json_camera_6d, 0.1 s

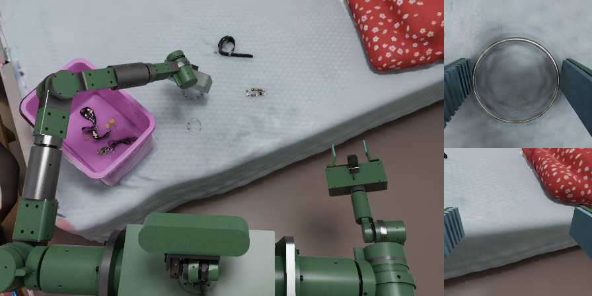R 379 -1 1164, 5 -76 65, 95 -16 -26, 86. L -101 -213 1363, 10 14 99, 92 35 -14, 70. Camera 1237, 2 -36 -93
{"right": {"position": [0.379, -0.001, 1.164], "rotation": [-0.296, -0.634, -0.714, 0.954, -0.157, -0.256], "gripper": 0.086}, "left": {"position": [-0.101, -0.213, 1.363], "rotation": [0.368, -0.925, 0.091, 0.925, 0.354, -0.139], "gripper": 0.070}}

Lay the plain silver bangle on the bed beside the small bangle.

{"right": {"position": [0.379, -0.001, 1.164], "rotation": [-0.297, -0.634, -0.714, 0.953, -0.157, -0.257], "gripper": 0.086}, "left": {"position": [-0.060, -0.177, 1.350], "rotation": [0.374, -0.924, 0.087, 0.923, 0.360, -0.138], "gripper": 0.029}}
